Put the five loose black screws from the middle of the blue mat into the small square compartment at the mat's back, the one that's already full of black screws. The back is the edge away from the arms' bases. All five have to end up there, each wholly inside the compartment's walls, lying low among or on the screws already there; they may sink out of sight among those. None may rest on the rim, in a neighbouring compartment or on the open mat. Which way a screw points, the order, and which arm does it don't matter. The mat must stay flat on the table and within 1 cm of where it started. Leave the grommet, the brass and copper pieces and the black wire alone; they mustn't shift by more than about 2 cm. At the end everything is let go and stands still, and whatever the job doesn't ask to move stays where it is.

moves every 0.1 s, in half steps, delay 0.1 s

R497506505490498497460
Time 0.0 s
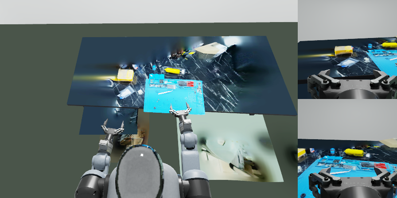C563 R542790391490526596599499510103e551788230 L435792361515525596599502484104e419772198

R493512509481496497460
R483510523477496495460e553502561
R478522529471494494460e656472593
R476524534468492490460
R482532531466492487465
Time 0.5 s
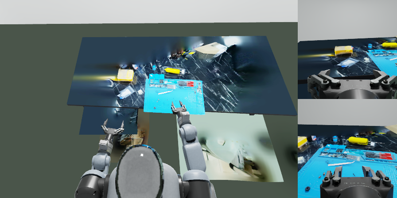C563 R538795395488545588599500514041e569783245 L435792361515525596599502484103e419772198

R480540529464492487481e665366667
R488538532464494485492e612366664
R495532535466494487500e563380649
R489528538468494490500
R493530537468496488500
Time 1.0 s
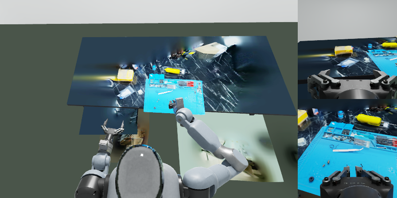C563 R532805401487572568598499521014e602755282 L435792361515525596599502484103e419772198

R493530535470496490500e495384622
R502512526485496492500
R508510525487498492500
R494524513479498495500
R493518521483498494500
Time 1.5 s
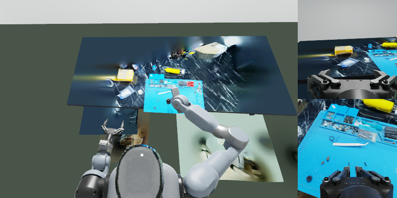C563 R529812406489586549597499525014e600734304 L435792361515525596599502484103e419772198

R505510520489498495500
R504510512487498496500e476434544
R503512508485498494500
R502506514487496494500
R504510512485498496500e454422547
